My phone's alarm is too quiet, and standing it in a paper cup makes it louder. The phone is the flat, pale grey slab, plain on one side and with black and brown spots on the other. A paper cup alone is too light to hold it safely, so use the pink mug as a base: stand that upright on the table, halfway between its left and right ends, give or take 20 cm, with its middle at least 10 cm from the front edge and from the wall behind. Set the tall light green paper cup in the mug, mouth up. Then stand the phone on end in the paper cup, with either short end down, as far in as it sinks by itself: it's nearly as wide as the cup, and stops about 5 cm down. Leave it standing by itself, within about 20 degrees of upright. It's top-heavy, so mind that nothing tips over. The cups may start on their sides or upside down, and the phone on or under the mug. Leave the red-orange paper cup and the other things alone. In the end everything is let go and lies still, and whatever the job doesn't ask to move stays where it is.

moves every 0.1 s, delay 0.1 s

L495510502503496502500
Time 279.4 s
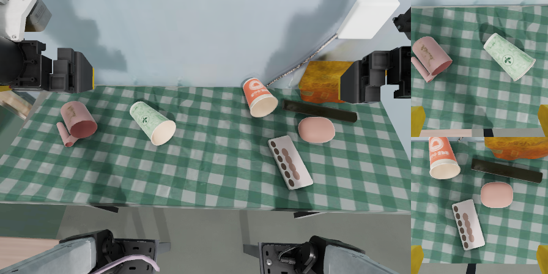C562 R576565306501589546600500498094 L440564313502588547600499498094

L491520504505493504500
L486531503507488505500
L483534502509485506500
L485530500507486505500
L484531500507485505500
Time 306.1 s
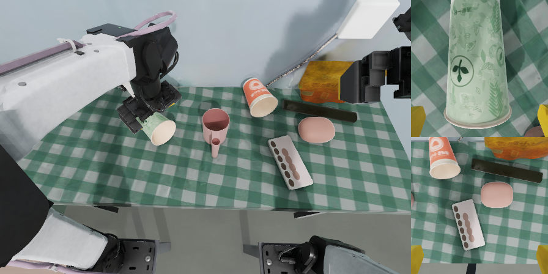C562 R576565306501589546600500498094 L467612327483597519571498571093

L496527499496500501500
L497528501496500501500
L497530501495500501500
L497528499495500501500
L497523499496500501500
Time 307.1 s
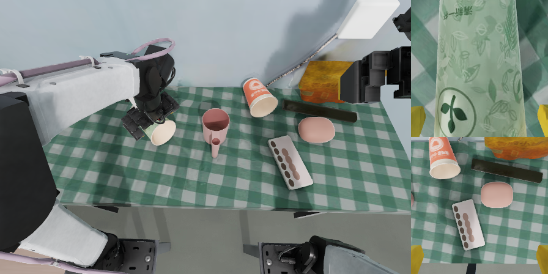C562 R576565306501589546600500498094 L464624329483597519571498571093

L499517498496500500500
L500514497496500500500
L501512497496500500500
L501512497496500500500
L501511497496500500500
L501511497496500500500
L501511497496500500500
L501511497496500500500
L501511497496500500500
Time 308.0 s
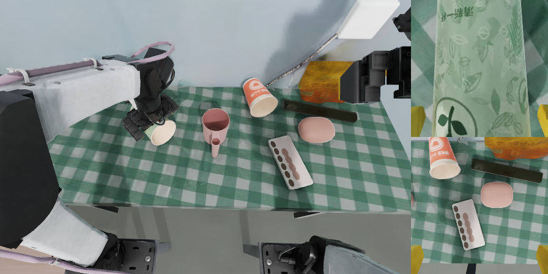C562 R576565306501589546600500498094 L464626330483597519570498571093

L501509498497500500500
L501505499
L501502499
L502502499
L502502499
L501502499
L502502499
L502501500
L502501500
L502501500
L502501500
L502501500
L502501500
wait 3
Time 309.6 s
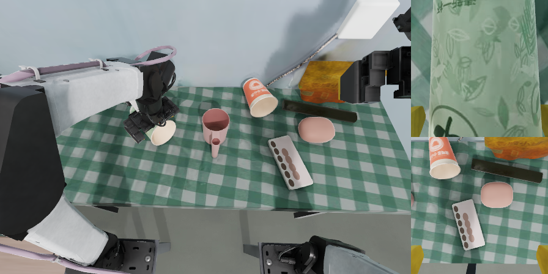C562 R576565306501589546600500498094 L464629329482597516570501571093

L501500500500500500495
L501500501500500500495
L501500501500500500494
L501499501500500500494
L501498501500500500494
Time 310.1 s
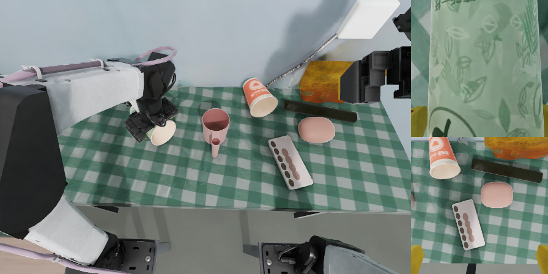C562 R576565306501589546600500498094 L464629329482597516570501571086

L501498501501500500494
L501498501501500500494
L501498501501500500494
L501498501500500500495
L500498501500500500495
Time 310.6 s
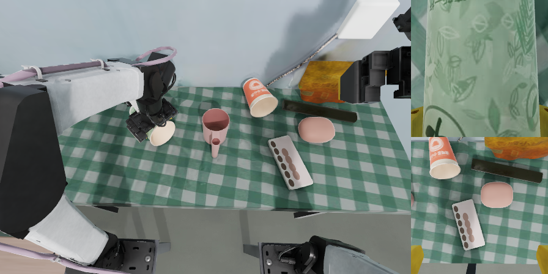C562 R576565306501589546600500498094 L464629329482597516570501571080

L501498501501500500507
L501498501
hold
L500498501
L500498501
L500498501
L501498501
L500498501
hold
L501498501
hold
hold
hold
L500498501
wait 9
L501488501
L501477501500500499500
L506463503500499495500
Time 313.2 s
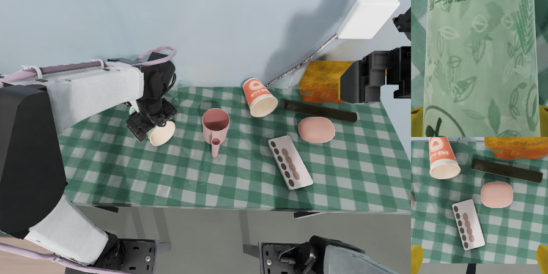C562 R576565306501589546600500498094 L464629328482597514570503571080

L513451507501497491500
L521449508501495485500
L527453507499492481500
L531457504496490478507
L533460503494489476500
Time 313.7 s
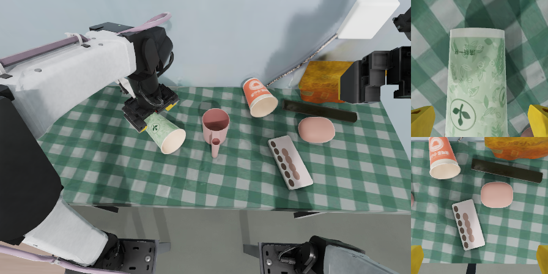C562 R576565306501589546600500498094 L468615328490599510569500573077

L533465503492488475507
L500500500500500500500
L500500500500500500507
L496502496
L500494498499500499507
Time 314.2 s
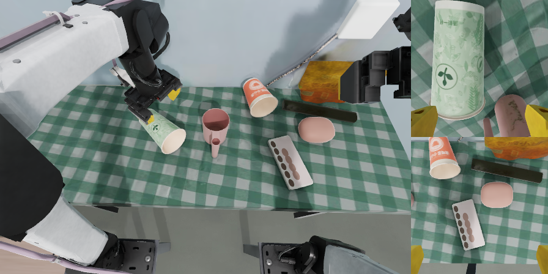C562 R576565306501589546600500498094 L474606328505600507562492578072

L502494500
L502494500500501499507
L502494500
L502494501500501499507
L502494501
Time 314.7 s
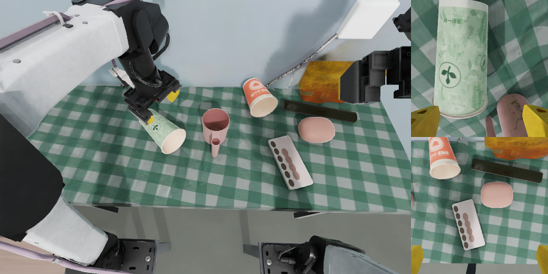C562 R576565306501589546600500498094 L474606327505600506562492578068

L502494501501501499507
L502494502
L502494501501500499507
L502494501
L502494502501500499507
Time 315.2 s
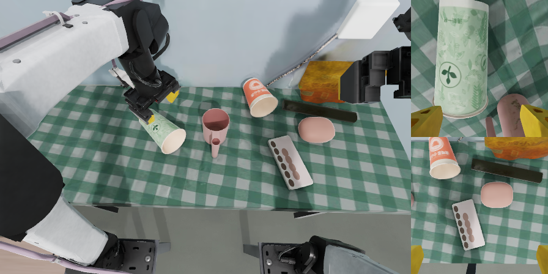C562 R576565306501589546600500498094 L474606327505600506562493578064

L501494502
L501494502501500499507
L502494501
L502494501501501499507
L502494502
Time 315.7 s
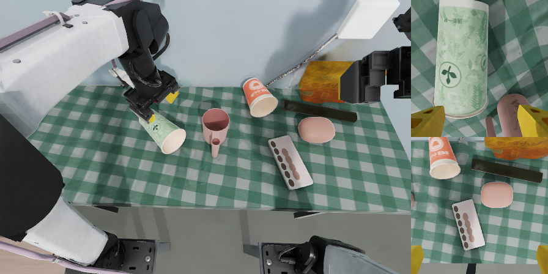C562 R576565306501589546600500498094 L474606327505600506562493578059

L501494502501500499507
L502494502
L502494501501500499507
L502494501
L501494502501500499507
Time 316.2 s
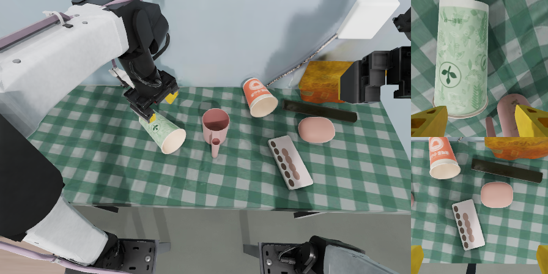C562 R576565306501589546600500498094 L474606327505600506562493578055

L501494502
L501494502501500499507
L502494501
L502494501501501499507
L502494502
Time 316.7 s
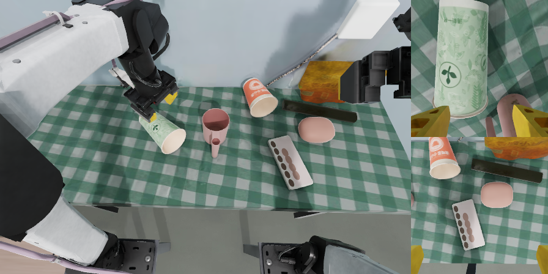C562 R576565306501589546600500498094 L474606327505600506562493578051

L502494502501500499507
L502494501
L501495501500500499507
L501495501
L502495501500500499507
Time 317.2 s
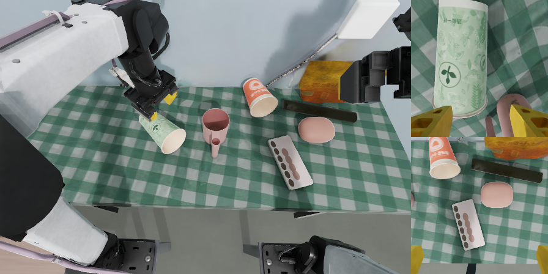C562 R576565306501589546600500498094 L474605328505600506562492578046

L502496501
L502496501500501499507
L502496501
L502496501500501499507
L502496501
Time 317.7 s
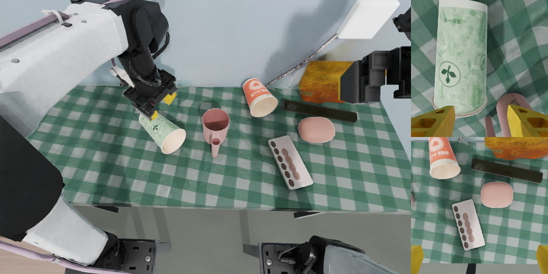C562 R576565306501589546600500498094 L474605328505600506562492578042

L502497501500500499507
L502498501
L501499500500501499507
hold
L502499500500501499507
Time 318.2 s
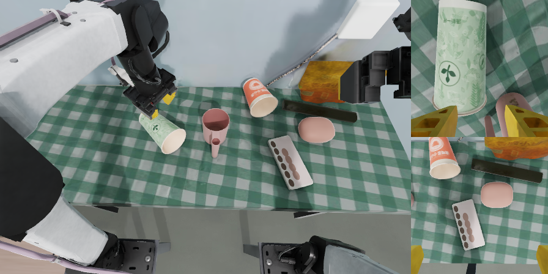C562 R576565306501589546600500498094 L474604328505600506562492578038

hold
L501499500500501500507
hold
L501499500500500499507
hold
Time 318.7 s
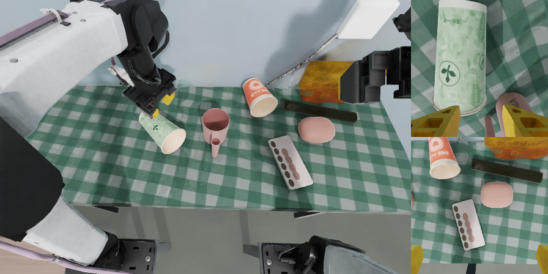C562 R576565306501589546600500498094 L474604328505600506562492578034

L501499500500500499507
hold
L501499500500501499507
hold
L502499500500501499507
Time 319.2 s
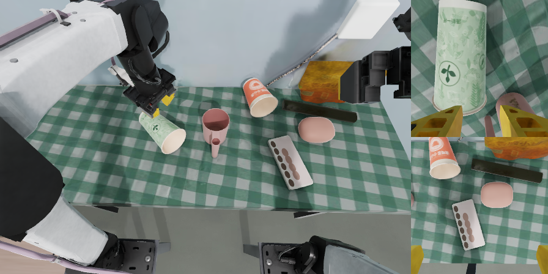C562 R576565306501589546600500498094 L474604328505600506562492578029

hold
L501499500500501500507
hold
L501499500500500499507
hold
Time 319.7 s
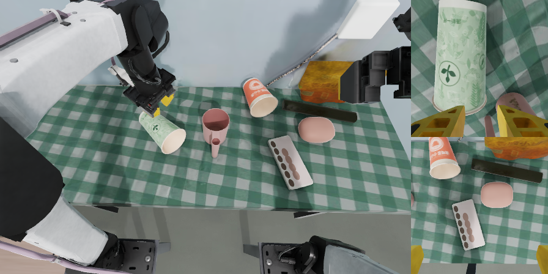C562 R576565306501589546600500498094 L474604328505600506562492578025

L501499500500500499507
hold
L501499500500501499507
hold
L502499500500501499507
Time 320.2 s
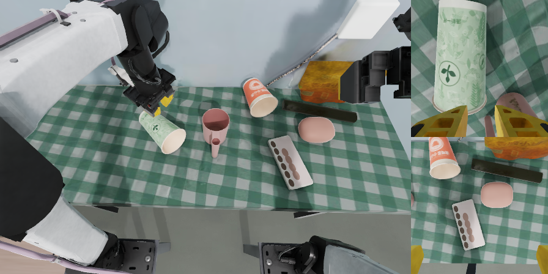C562 R576565306501589546600500498094 L474604328505600506562492578021

hold
L501499500500501500507
hold
L501499500500500500507
hold
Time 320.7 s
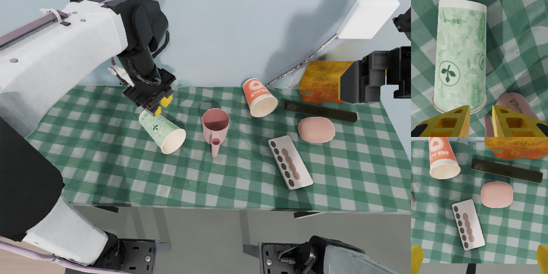C562 R576565306501589546600500498094 L474604328505600506562492578017

L501499500500500499507
hold
L501499500500500499507
hold
L501499500500500499507
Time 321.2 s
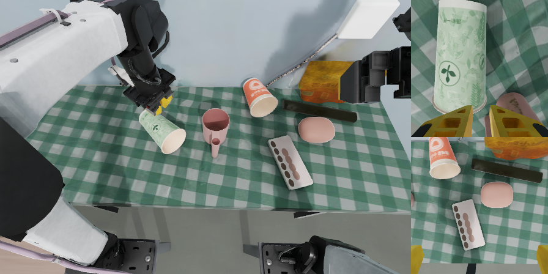C562 R576565306501589546600500498094 L474604328505600506562492578012

L503500495501502503540
L504501489503504508540
L504502484504505511540
L501504481505504513540
L497505485505502512532
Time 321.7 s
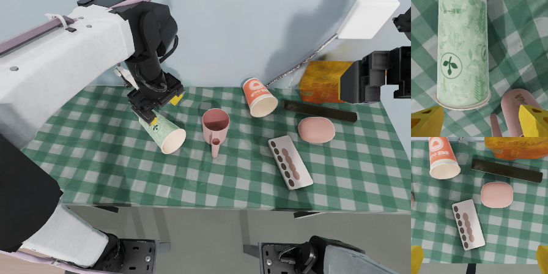C562 R576565306501589546600500498094 L476604324500600508567494574072

L495505487504501511512
L494505492503500509500
L495504492503500508500
L495504492503500508500
L496504490503500508500
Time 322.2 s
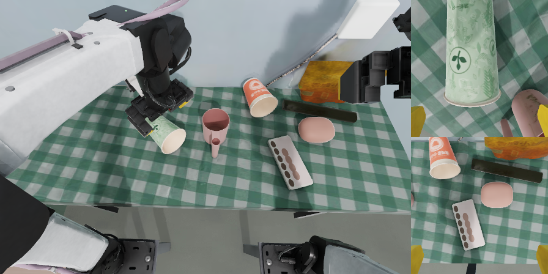C562 R576565306501589546600500498094 L477605321492599513570497571093

L496504490504500508500
L496504493503500507500
L495504496502499505500
L494504498501498504500
L495504498501498503500
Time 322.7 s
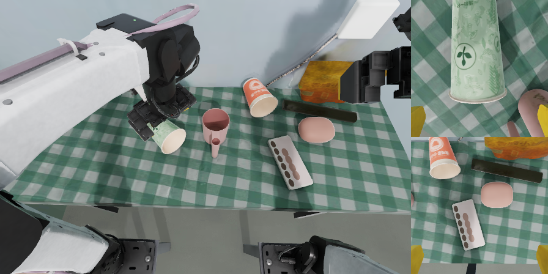C562 R576565306501589546600500498094 L477605318486598516572499569093

L495504497500499503500
L496504497
L496504497
L496504497
L496504497
L496504497
L497504497
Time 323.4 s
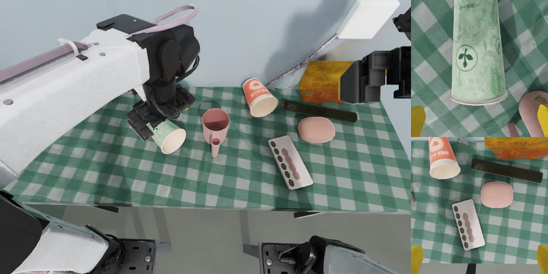C562 R576565306501589546600500498094 L477605318484597516572500570093

L498502498
hold
hold
hold
L499511503
L497521506
